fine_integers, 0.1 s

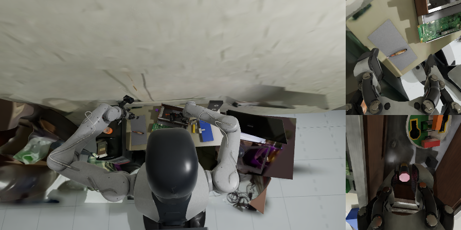R 448 -94 -3, 1 22 -97, 100 -1 1, 27. L 433 260 206, 21 -36 -91, -51 -83 21, 77. Camera 70 -22 1280, 31 0 -95, -5 -100 -2
44783,-9431,-261,-21129,-20966,-2457,2663,43266,26034,20604,27165,-7123,4255,7724

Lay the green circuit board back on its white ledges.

44706,-9545,970,-21146,-20963,-2419,3314,43262,26025,20605,27166,-7131,4265,7752
